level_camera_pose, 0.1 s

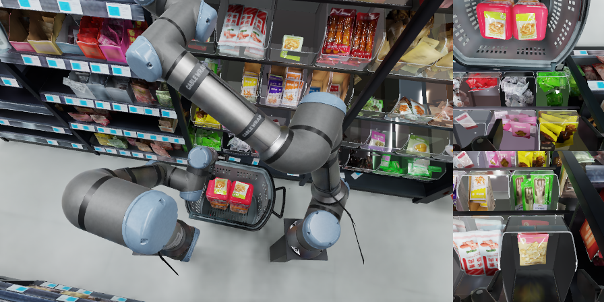R -141 520 741, 11 75 65, -99 0 16, 87. L -74 1020 517, 8 88 47, -99 1 16, 87. Camera 1775, -1 88 47, 100 1 0
R465630435511575565401500516087 L482755379508588547401501516087

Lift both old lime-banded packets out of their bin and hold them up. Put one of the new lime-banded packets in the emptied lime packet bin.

R466630436511575565401500516087
